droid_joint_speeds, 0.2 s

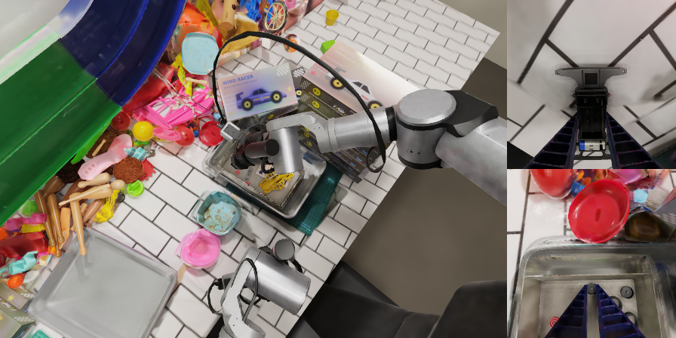R joints -63 -37 74 -61 -45 38 -39, 564 -175 23, 58 9 -81, 14 -99 0, 14. L joints -50 27 -66 -99 48 87 -40, 260 31 16, 0 1 -100, 80 -60 0, 36. Camera 310 38 771, 22 -26 -94, -76 -66 1

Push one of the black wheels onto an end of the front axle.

[-0.04, -0.22, -0.04, -0.43, 0.04, 0.24, 0.14, 1.00, -0.14, 0.13, 0.19, -0.44, 0.22, 0.36, -0.18, 1.00]
